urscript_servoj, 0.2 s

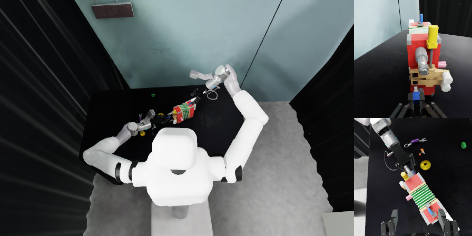R joints 97 35 -100 -56 55 22 80, 513 -97 255, -14 63 -77, 98 -3 -20, 71. L joints -47 48 81 -79 -54 -18 -25, 470 73 72, 46 -85 -26, -88 -47 -1, 12. Camera -193 4 1278, 48 0 -88, 0 -100 0
servoj([1.6893, 0.6151, -1.7446, -0.9709, 0.9514, 0.3840, 1.3888]) # right
rq_move(4) # right
servoj([-0.8200, 0.8433, 1.4097, -1.3873, -0.9343, -0.3160, -0.4412]) # left
rq_move(211) # left

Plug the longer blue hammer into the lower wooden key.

servoj([1.8272, 0.4938, -1.9996, -0.9039, 1.0195, 0.2640, 1.3891]) # right
rq_move(1) # right
rq_move(255) # left
